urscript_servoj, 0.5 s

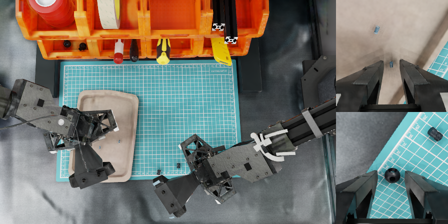R joints 25 22 17 0 52 -7, -169 -111 17, 0 -1 -100, 84 54 0, 28. L joints -15 10 34 1 47 55, -81 159 22, 0 1 -100, -32 95 1, 15. Camera -176 -5 800, 18 -4 -98, -3 -100 3
servoj([0.4427, 0.3757, 0.3025, 0.0010, 0.9025, -0.1196]) # right
rq_move(127) # right
servoj([-0.2629, 0.1704, 0.5970, 0.0143, 0.8270, 0.9679]) # left
rq_move(187) # left

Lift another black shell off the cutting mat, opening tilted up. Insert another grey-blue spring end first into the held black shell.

servoj([0.4427, 0.3766, 0.3063, 0.0007, 0.9024, -0.1187]) # right
rq_move(129) # right
servoj([-0.2684, 0.1847, 0.6009, 0.0150, 0.8080, 0.9647]) # left
rq_move(182) # left
